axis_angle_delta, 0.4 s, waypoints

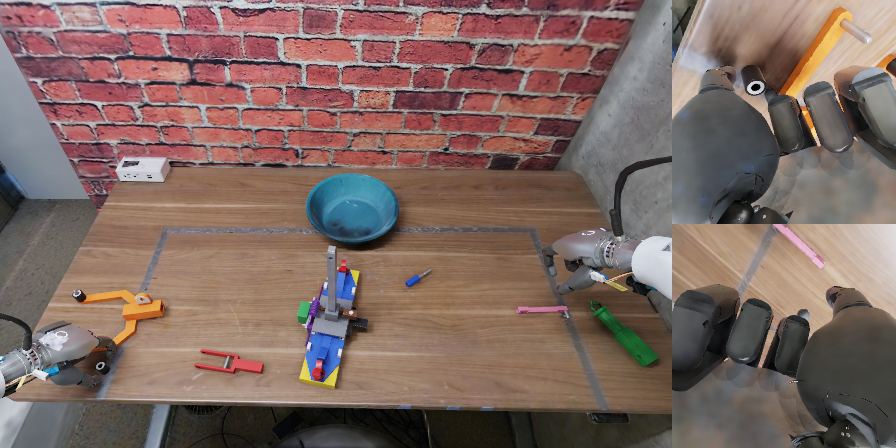R 506 -420 199, 0 1 -100, -100 7 0, 26, tips -19 -138 247, -16 -171 247, -3 -137 150, 18 -140 143, 34 -151 127. L 383 521 21, 1 0 -100, 100 -5 1, 39, tips -48 142 239, -47 188 238, -19 146 142, 0 150 131, 19 159 122. Camera 41 8 890, 66 1 -75, 2 -100 0

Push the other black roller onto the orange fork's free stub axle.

right position: 0.0 0.0 0.0; rotation: 0.18 -0.87 -0.45 0.1; gripper: 2.8; thumb: 0.0 -0.1 0.0; index: 0.0 0.1 0.0; middle: 0.0 0.0 0.0
left position: 0.2 0.1 -0.3; rotation: 0.97 0.06 -0.25 0.2; gripper: 4.2; thumb: 0.0 0.0 0.0; index: 0.0 0.0 0.0
